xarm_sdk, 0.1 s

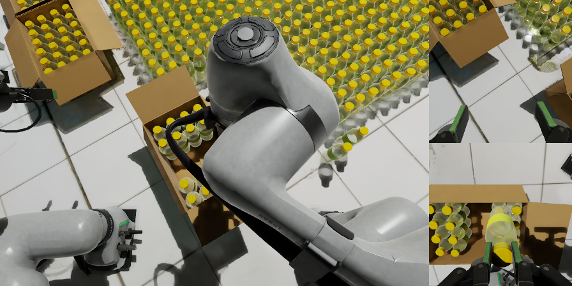R 229 -66 390, 0 1 -100, -85 -52 0, 30. L 349 446 403, 48 1 -88, 1 -100 0, 91. Camera 59 -45 929, 28 4 -96, 1 -100 -4
right.set_servo_cartesian([229.1, -65.8, 390.3, 179.9, 0.4, -58.5])
right.set_gripper_position(279)
left.set_servo_cartesian([348.7, 445.5, 402.7, -179.9, -28.9, 0.6])
left.set_gripper_position(850)

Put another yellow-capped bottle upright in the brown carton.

right.set_servo_cartesian([215.6, -38.0, 393.4, 180.0, -0.3, -60.1])
right.set_gripper_position(4)
